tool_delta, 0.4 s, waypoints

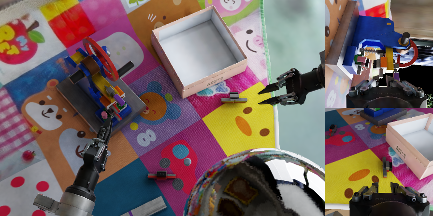R 264 1079 482, -71 70 0, 0 0 100, 27. L -126 989 377, 30 4 95, -7 -100 6, 17. Camera 1113, 0 92 39, 100 0 0

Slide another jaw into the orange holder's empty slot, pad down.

R515502538501500500501 L500500500500500500499
